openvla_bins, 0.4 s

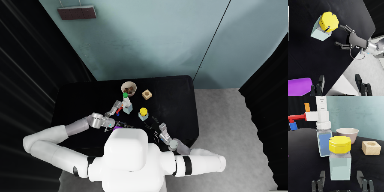R 42 192 1309, -64 -62 46, 77 -56 31, 71. L -111 206 1173, 65 25 72, 69 18 -70, 72. Camera 1296, 1 -49 -87

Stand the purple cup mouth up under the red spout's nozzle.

128 128 128 128 128 128 252 93 145 148 79 85 39 255
